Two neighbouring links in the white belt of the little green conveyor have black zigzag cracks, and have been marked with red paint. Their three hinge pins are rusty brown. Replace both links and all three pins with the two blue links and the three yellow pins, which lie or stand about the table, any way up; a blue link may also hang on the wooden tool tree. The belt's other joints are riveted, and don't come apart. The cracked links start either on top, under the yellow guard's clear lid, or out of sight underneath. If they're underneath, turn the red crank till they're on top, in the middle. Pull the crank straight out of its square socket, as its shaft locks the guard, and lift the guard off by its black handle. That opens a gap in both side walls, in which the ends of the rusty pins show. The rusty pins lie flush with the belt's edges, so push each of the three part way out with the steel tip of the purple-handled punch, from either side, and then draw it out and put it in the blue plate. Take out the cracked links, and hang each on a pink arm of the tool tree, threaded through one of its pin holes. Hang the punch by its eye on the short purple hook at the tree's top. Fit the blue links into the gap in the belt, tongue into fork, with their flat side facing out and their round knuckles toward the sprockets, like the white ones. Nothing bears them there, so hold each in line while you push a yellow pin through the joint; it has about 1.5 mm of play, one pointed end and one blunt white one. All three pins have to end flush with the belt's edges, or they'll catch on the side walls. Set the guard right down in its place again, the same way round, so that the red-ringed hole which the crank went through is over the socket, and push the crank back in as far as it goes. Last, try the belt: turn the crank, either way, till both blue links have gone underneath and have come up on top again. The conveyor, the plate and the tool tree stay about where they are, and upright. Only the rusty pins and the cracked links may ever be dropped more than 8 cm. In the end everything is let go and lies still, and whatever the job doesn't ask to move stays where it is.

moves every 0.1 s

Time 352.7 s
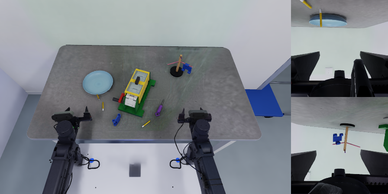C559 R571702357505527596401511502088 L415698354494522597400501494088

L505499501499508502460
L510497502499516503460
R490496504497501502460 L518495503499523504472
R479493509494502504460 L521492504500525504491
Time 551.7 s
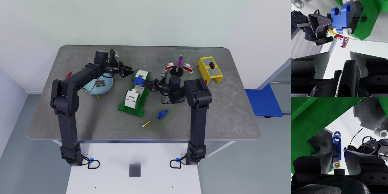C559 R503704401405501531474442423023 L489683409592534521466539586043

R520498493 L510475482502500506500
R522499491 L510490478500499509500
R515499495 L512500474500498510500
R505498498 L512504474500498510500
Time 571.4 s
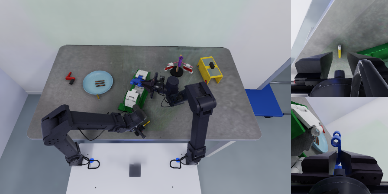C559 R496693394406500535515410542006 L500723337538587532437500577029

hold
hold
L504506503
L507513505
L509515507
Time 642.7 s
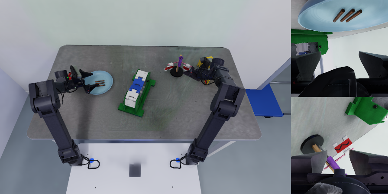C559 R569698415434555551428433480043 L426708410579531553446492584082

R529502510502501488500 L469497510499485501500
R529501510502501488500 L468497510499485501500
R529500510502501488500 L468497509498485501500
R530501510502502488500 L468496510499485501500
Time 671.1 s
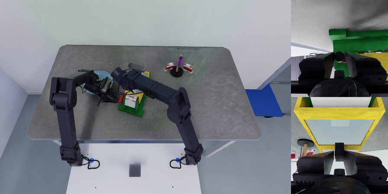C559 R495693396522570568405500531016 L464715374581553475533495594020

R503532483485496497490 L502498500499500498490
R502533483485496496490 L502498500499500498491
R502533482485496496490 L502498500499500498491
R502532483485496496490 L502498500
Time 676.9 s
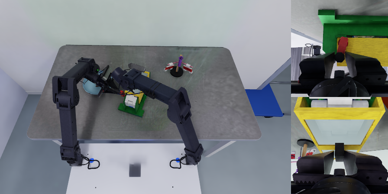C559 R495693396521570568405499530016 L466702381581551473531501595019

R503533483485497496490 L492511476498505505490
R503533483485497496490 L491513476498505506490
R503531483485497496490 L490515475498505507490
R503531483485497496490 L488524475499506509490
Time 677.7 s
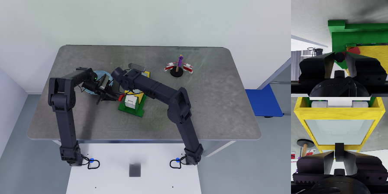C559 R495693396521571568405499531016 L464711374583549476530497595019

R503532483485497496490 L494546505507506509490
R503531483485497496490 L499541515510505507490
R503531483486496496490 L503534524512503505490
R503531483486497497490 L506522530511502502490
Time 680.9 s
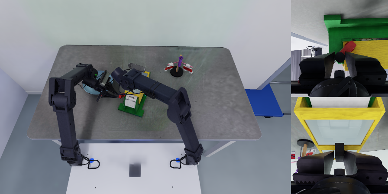C559 R495693396521571567405500531016 L465706377583550476530496595019

R503531483486497496490 L489530481499506510490
R503531483486497496490 L490531485499505510490
R503531483486497496490 L491531488501505510490
R503531483486497496490 L492529490501505510490
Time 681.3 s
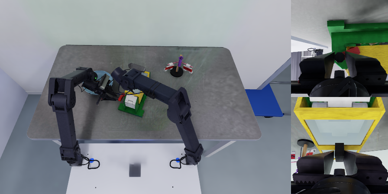C559 R495693396521571567405500531016 L464710375583550476530495595019

R503531483486497496490 L494526494501505509490
R503531483486497496490 L495525496502504508490
R503531483486497496490 L497525498502504506490
R503531483486497496490 L498524500503504505490
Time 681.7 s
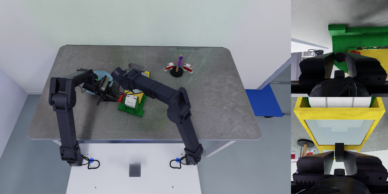C559 R495693396521571567405500531016 L464713374583550475530497595019

R503531483486497496490 L500522502504503504490
R503531483486496496490 L500517502504503504490
R503531483486497496490 L499514501504503504490
R503532483485497496490 L499512501504503504490
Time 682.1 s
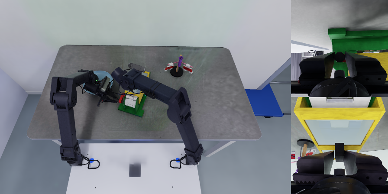C559 R495693396521571567405499531016 L464715374583550475530497595019

R503531483485497496490 L499512501504503504490
R503531483486497496490 L499512501504503504490
R503531483486496496490 L499512501504503504490
R503531483486496496490 L499512501504503504490
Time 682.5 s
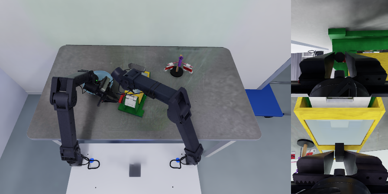C559 R495693396521571568405499531016 L464715374583550475530497595019

R503532483485497496490 L499511501504503504490
R503532483485497496490 L499511501504503504490
R503524487489497497490 L499512501504503504526
R502517490492498498490 L499512501504503504526
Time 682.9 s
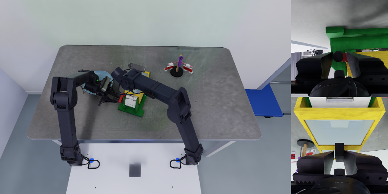C559 R495693396521571568405499531016 L466715375585547476531494595034

R502513493494498498490 L495514499503503507517
R502507497497499498490 L488515498501502509500
R502501500499500499490 L478503500501502509500
R501495503502500499490 L470490503500502507500
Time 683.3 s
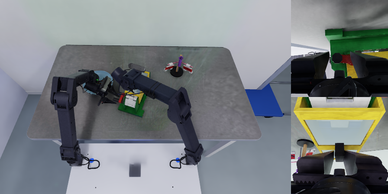C559 R495693396521571568405499530016 L463714377583551476532493595043

R502496503 L477490502500502505500
R501497502501500499529 L478488500499502504500
R501497502501500499529 L475484501499503504500
R502497502501500499520 L478488500499502504500
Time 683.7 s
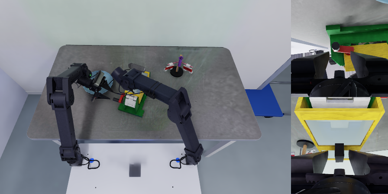C559 R494693396520571567405499530042 L455707379583551477531492595043

R502497502 L477489499498502504500
R502496502 L475485500498503504500
R502496502 L479488499499502504500
R500483496 L488497495498502504500
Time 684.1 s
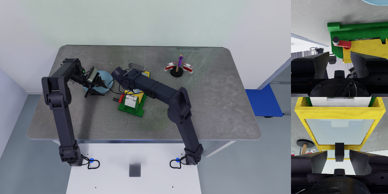C559 R495692396521571567405500530043 L449702381583551478530492595043

R498473491 L496503494498503504500
R497472489 L496504495499503504500
R499484492 L496505494499503504500
R501489493 L496504494499503504500
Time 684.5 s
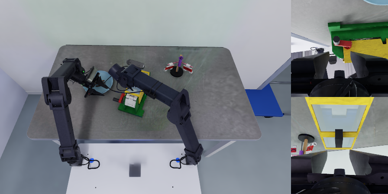C559 R494683393521570568404500529043 L449702381582552477531493595043

R500488494 L497504495499503503500
R498487493 L498503496499502502500
R499490494 L499502498
R500493495 L499501499
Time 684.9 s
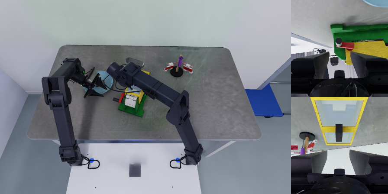C559 R493678392520570568404499529043 L448702380581553475533494594043

R500495496
R499494496
R499494496
R499494496
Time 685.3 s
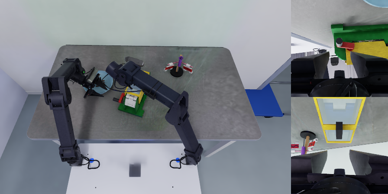C559 R493676390520570568404499529043 L448702380581553475533494594043

R500497498
hold
hold
hold
hold
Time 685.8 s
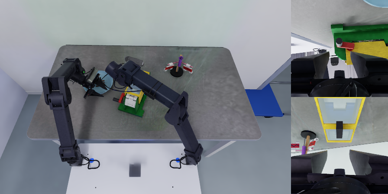C559 R493675390521570568405500530043 L448702380581553475533494594043

hold
hold
hold
hold
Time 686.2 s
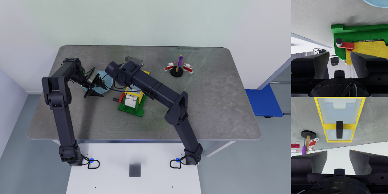C559 R493675390521570568405500530043 L448702380581553475533494594043

hold
hold
hold
hold
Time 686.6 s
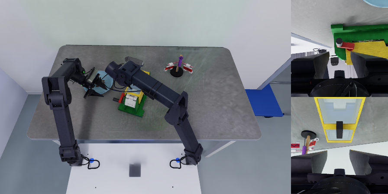C559 R493675390521570568405500530043 L448702380581553475533494594043

hold
hold
hold
hold
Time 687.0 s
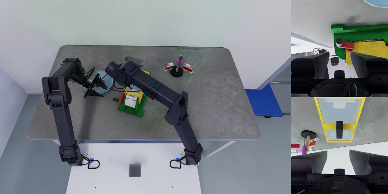C559 R493675390521570568405500530043 L448702380581553475533494594043

done
